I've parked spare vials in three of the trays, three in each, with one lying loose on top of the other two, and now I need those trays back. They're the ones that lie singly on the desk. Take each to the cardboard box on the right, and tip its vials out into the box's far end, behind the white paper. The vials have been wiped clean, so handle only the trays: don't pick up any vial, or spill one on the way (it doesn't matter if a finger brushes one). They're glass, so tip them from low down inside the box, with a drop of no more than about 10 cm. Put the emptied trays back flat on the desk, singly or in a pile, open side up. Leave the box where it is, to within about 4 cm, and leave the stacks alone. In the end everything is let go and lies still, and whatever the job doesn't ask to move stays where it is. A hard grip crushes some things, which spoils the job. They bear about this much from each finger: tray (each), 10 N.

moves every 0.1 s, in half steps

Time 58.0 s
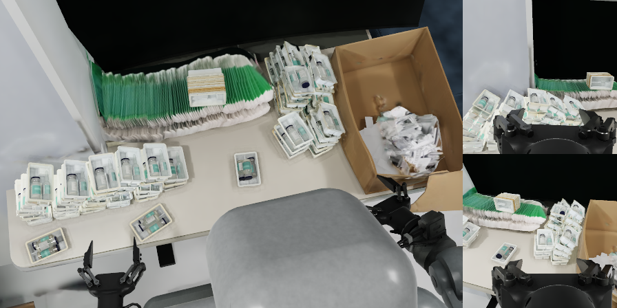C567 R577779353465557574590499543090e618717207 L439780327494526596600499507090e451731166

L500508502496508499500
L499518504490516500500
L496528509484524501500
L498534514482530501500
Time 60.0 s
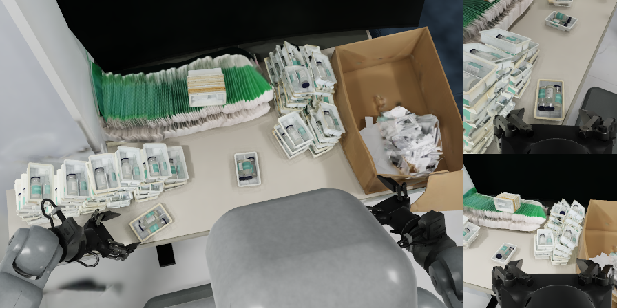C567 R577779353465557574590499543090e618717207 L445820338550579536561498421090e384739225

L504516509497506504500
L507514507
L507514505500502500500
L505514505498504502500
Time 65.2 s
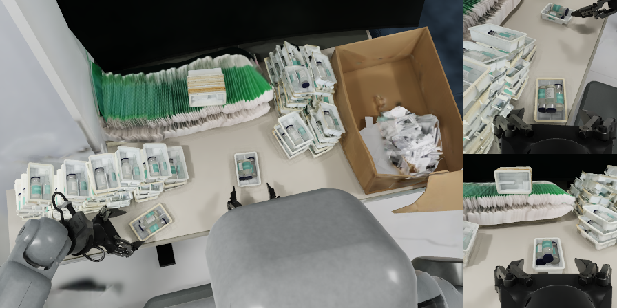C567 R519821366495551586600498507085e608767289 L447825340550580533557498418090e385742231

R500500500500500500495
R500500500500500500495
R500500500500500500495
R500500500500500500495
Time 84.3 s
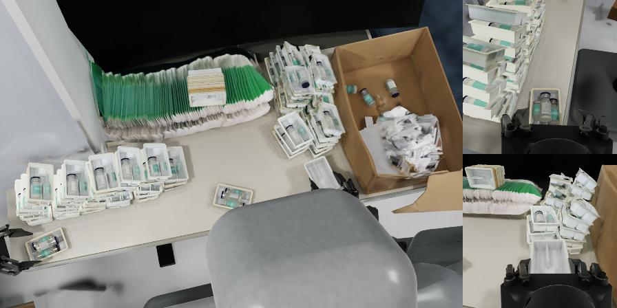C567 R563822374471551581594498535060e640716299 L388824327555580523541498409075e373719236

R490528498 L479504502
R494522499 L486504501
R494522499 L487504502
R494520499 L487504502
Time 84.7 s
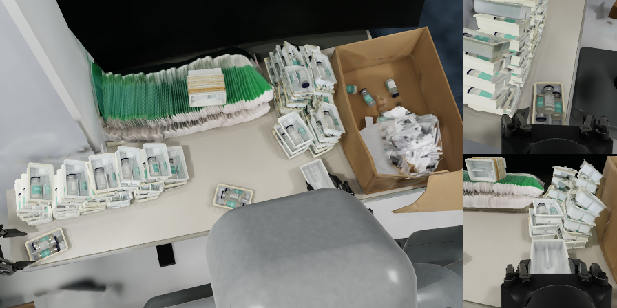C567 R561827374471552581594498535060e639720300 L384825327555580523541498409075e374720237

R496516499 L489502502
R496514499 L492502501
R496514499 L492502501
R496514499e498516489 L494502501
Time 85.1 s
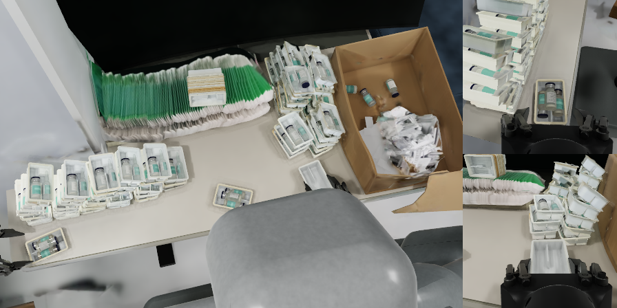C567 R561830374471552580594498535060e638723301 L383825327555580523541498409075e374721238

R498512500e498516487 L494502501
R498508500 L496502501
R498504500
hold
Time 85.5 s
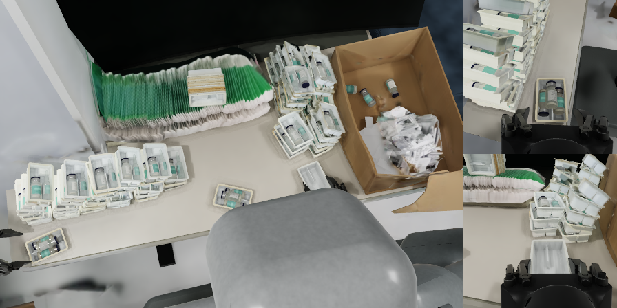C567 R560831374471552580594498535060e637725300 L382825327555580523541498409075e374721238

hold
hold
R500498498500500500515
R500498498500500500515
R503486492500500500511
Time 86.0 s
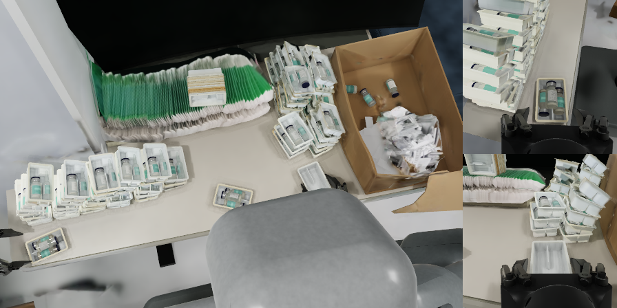C567 R560831374470552580594499535073e638724299 L382825327555580523541498409075e374721238

R509474485
R507458473500488498500
R498450465500476498500
R483466472500468498500
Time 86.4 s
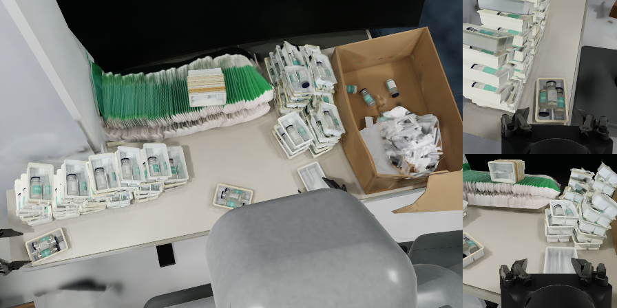C567 R556824368460551576588500547074e641717298 L382825327555580523541498409075e374721238

R468482486502464498500
R459494493502462498500
R460498497501462496500
R458496498503464496500
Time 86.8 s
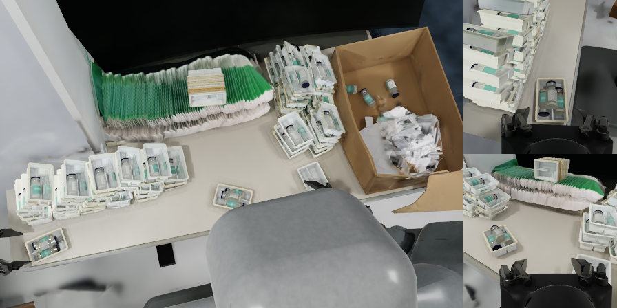C567 R544823365440552560571500571074e641714298 L382825327555580523541498409075e374721238

R457492502504464499500
R452496495502462498500
R446494496502462500500
R446492494502466502500
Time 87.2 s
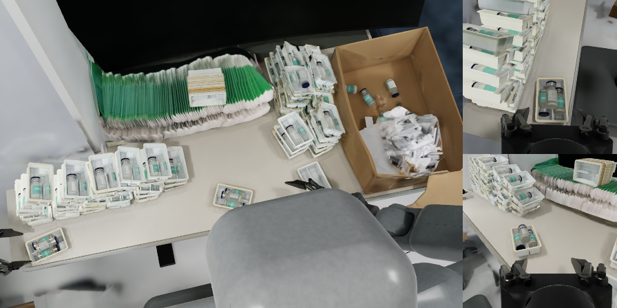C567 R533822363425552541548499588074e640715300 L382825327555580523541498409075e374721238

R452492495502468500500
R469494501502482500500
R475492506504486501500
R471496493502480500500
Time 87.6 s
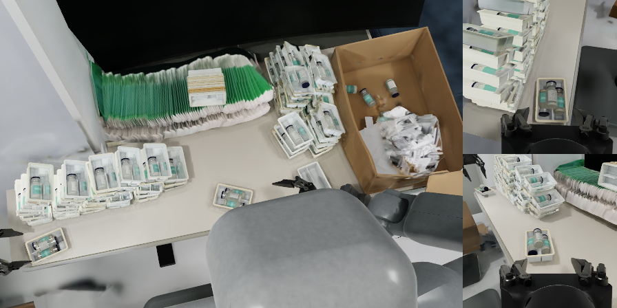C567 R525822361420552529533499594074e639717303 L382825327555580523541498409075e374721238

R470494497500482500500
R481496503500490500500
R485496503e496512499
R486498501e498512498
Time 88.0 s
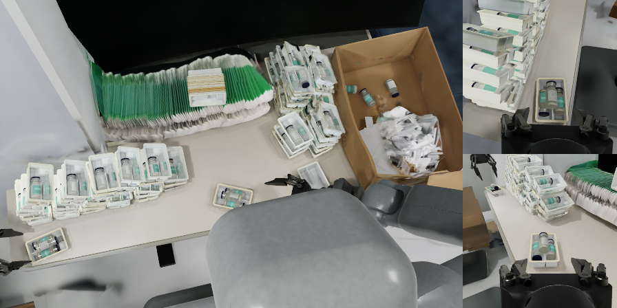C567 R522821361418552524527498596074e637719304 L382825327555580523541498409075e374721238

R483498495
R483498493
R485498495
R485498495
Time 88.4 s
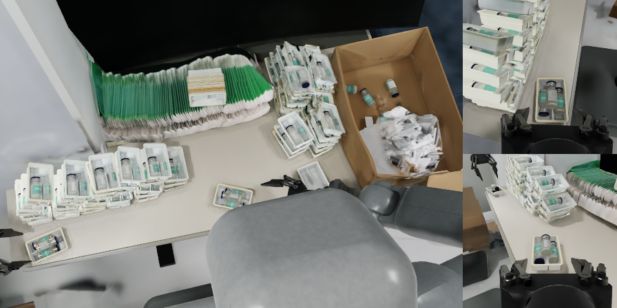C567 R519821360418552524527498596074e637721304 L382825327555580523541498409075e374721238

R485498495
R490498498
R496498499
hold
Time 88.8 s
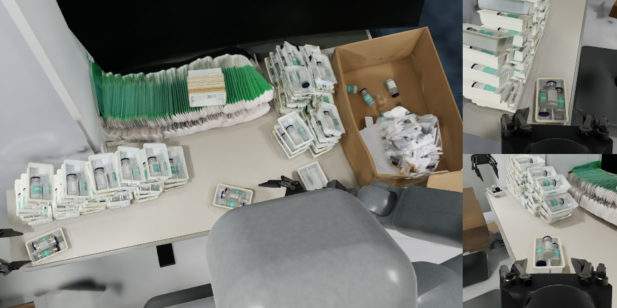C567 R518821360418552524527499596074e636722305 L382825327555580523541498409075e374721238

hold
R483508503
R468518508
R457526511 L511514504
R455528512 L523526506
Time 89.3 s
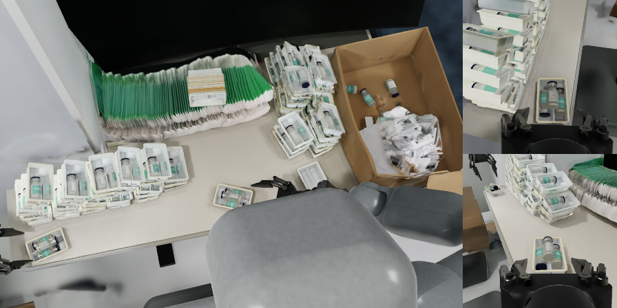C567 R513825361418552524527499596074e634725307 L382826328555580523541498409075e374722238

R459524511 L531534508
R468518508 L530534505
R477514506 L526528505
R483512505 L520524504
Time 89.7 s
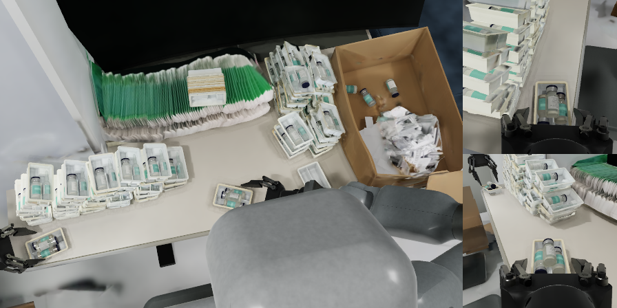C567 R507829363418552524527499596074e630731309 L388832330555580523541498409075e375725240

R489508504 L512516502
R491508504 L510514502
R491508504 L506512501
R489508504 L510512502
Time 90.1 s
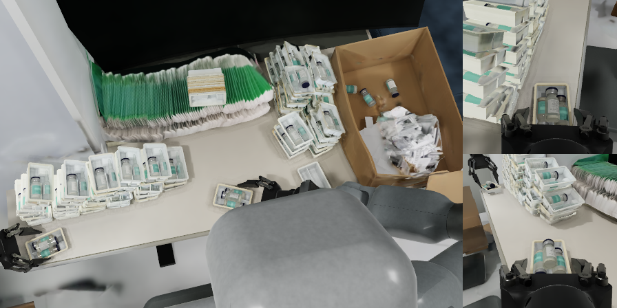C567 R505830363418552524527499596074e628733310 L390835331555580523541498409075e376727241

R489510504 L508512501
R489510502 L508512499
R489508502 L506512499
R494506501 L504510499
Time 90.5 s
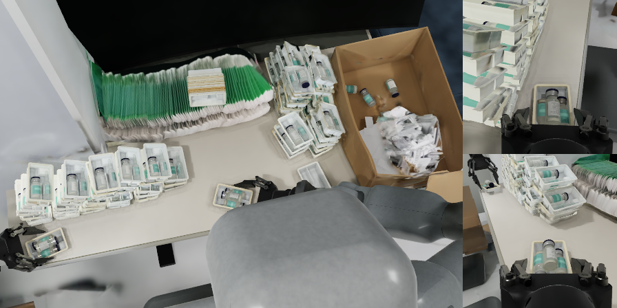C567 R502831364418552524527499596074e627735311 L392836331555580523541498409075e376728241

R498504502 L502508498
L500504498
hold
hold
R500502500502500500495 L500502498500498500495
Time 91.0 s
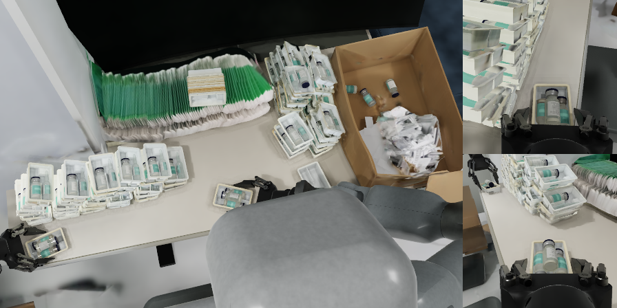C567 R502832364418552524527498596074e626735311 L392837331555580523541498409074e376729242

R500502500502500500495 L500502498500498500495
R500500500500500500495 L501500496498500500495
R500500500500500500495 L500498500500500500495
R500500500500500500495 L500498502500498500495
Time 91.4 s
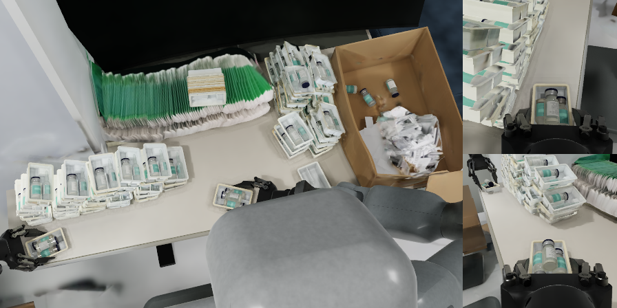C567 R502832364418552524527498596068e626735311 L392837331555580523541498409069e376729241

R500500500500500500495 L500500500500500500495
R500500500500500500495 L500500500500500500495
R500500500500500500495 L500500500500500500495
R500500500500500500495 L500500500500500500495
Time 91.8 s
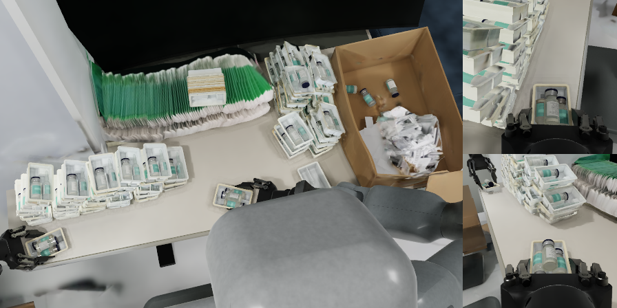C567 R502832364418552524527498596061e626735311 L392837331555580523541498409062e376729241

R500500500500500500495 L500500500500500500495
hold
hold
hold
R500500500500500500508
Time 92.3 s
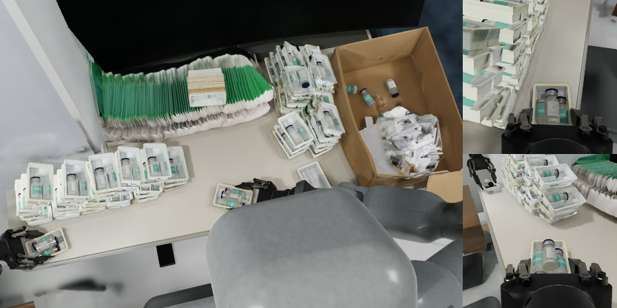C567 R502832364418552524527498596060e626735311 L392837331555580523541498409060e376728241

R506492503 L500494498
R511484506 L502488498
R520472514 L507480497
R531464522 L509474497
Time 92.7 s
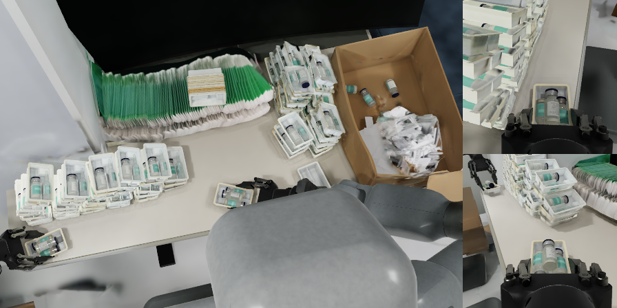C567 R502830364417551523526499596060e627734311 L392835330555580523542498409060e376727240

R530464524 L509474497
R527470521 L508478499
R520482514 L506488499
R512492510 L502496500
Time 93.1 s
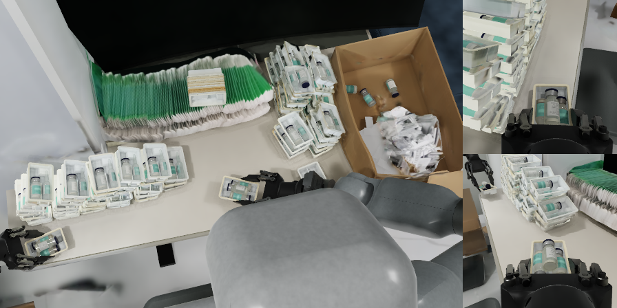C567 R506824367418551524527498596060e630730310 L394832330555580523541498409060e375724238

R509496506
R507496505
R507498505
R507498505
R507498505
R504498503
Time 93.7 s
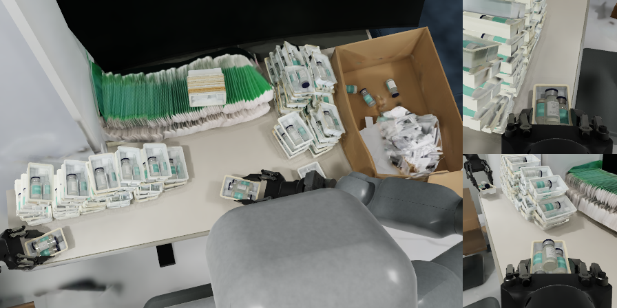C567 R507824367418552524527498596060e630729310 L394832330555580523541498409060e375724238

hold
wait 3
R511490508500504500500 L512498502
R522480516500508500500 L526498503
R536466527500512500500 L548498503
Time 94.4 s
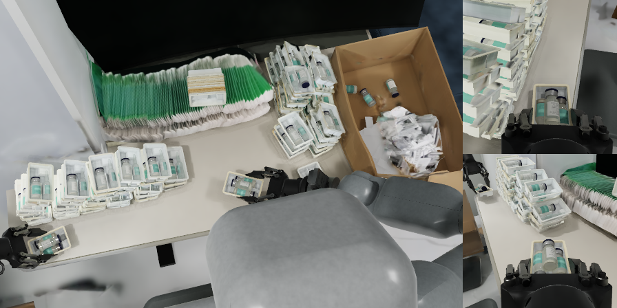C567 R510821369419551527531499595060e632727309 L397831331555580524542498409060e375723238

R545458532500516500500 L562498503
R551452535500518500500 L564498503
R551454534500518500500 L557498502
R549456533502516498500 L551500501
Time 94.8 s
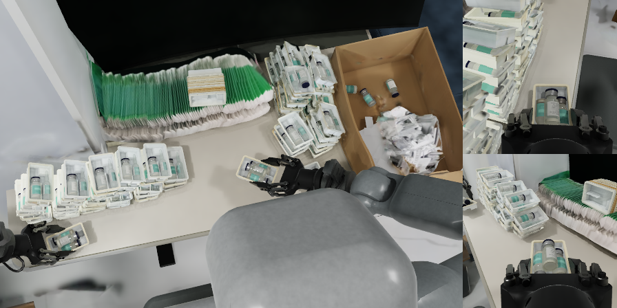C567 R519812376422551537542499591060e637719304 L408830333555580524542498409060e375723237

R549456533502516498500 L549502501
R551452534500518500500 L548502503
R551452534500518500500 L550502505
R533470522500510498500 L535502500
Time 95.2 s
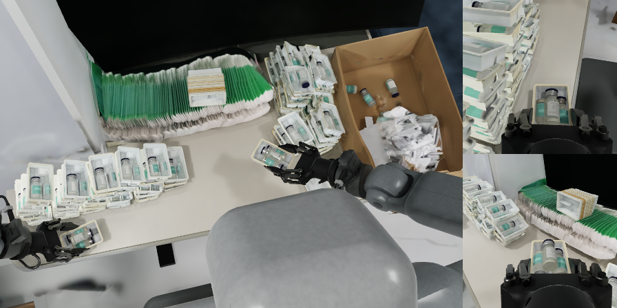C567 R529803382427552545552499585060e641711300 L416830334555580524542498409060e375724237

R533470522500510498500 L535502500
R539460529500516500500 L542502503
R551452535502518500500 L554502506
R533470520502510500500 L536502502
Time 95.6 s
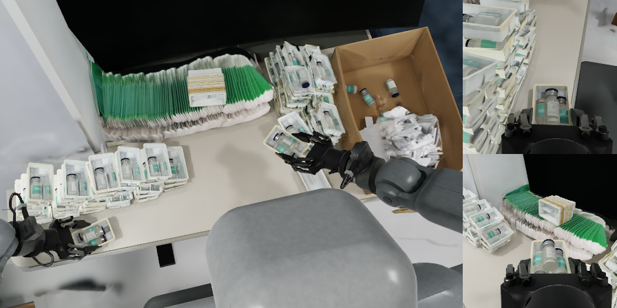C567 R536796387432551552560499580060e643705296 L423830335555580524542498409060e375726238

R533470522502510498500 L534500502
R539460529500516500500 L540502505
R548450537500518500500 L552500507e510526502
R531468522500510498500 L534500504e508520499
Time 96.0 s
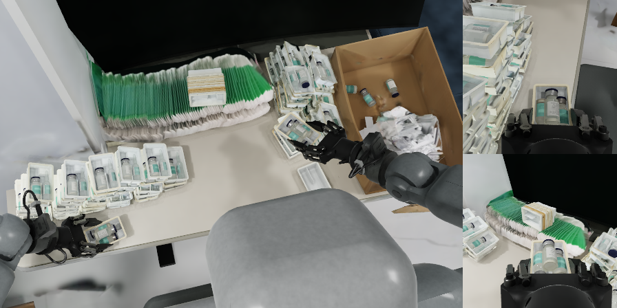C567 R544789392437552558568499573060e645700293 L430830337555580523542498409060e376729239

R533468522502510498500 L534500504
R540460527502516500500 L540502505
R551450535502518500500 L554500508
R529468519500510500500 L534500504
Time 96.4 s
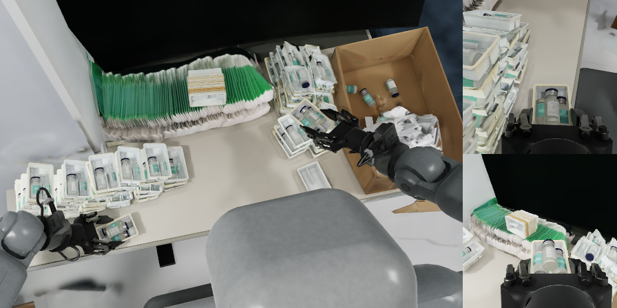C567 R551782396443551564574499567060e646696289 L436830338555580523542498409060e378731239

R534472524500510498500 L538500505
R543468530500516500500 L547502508
R543466532502514500500 L552498507
R545480532502514498500 L555498510
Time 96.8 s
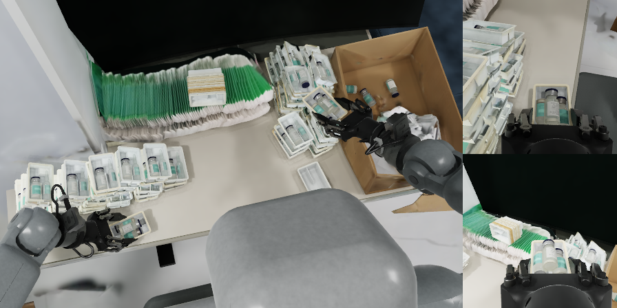C567 R560776402450551569581499559060e646692286 L445830340555580523542498409060e379735242

R554488540500516498500 L565500514
R563498546500518500500 L579498512500504498500
R565504548502518500500 L575498511500506500500
R561516544500518498500 L572498515500508500500
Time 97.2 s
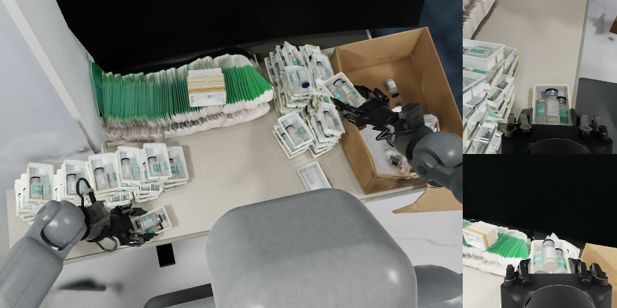C567 R573775410459551575587498549060e647692286 L459830343555580522540498408060e383742247

R556522540500516500500 L574498515500508500500e529542530
R546526541500516502500 L572500517500510500500e531542532
R547530541498516502500 L574496517500512498500
R542532538498516502500 L570498519500514500500
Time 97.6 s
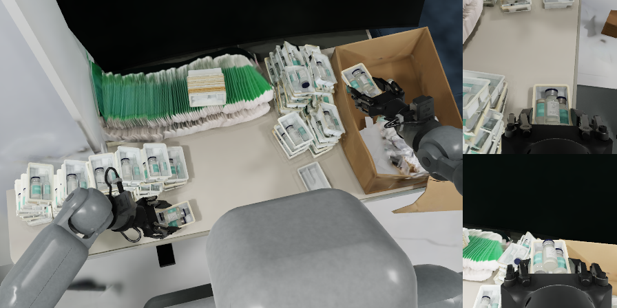C567 R583779417467551579592498539060e646694288 L472830346557580519534498406060e388749253

R544534538500516500500 L568500518500516500500
R540538538500516500500 L570500519500518500500
R542544538498516502500 L567502520500522500500
R538544537500516502500 L567502522500528500500
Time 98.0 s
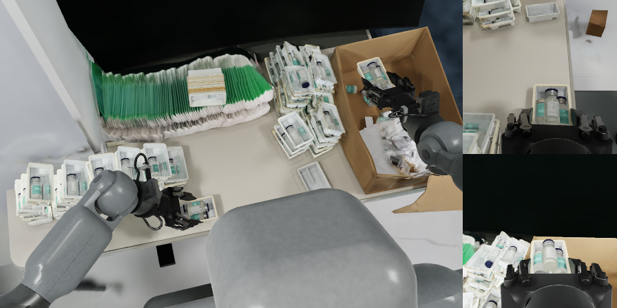C567 R594784425478551583596498527060e645699292 L486829349559580511521498402060e395753265

R538546537500516500500 L563502523500532500500
R534550535498514502500 L561502525500536502500
R534550537498514502500 L561506525500536502500
R534552537500516502500 L560510529500536500500
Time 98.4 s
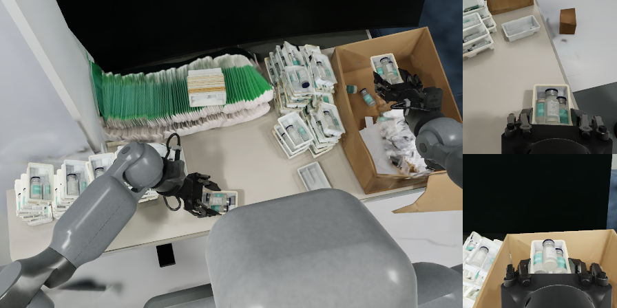C567 R606792433489551585599498514060e643705297 L502829353560580493492498400060e405755284

R530554536500516502500 L557516531500538502500
R528560536498516502500 L535526522500522502500
R528558538498516502500 L514532515500506502500
R520558534498512498500 L500536502
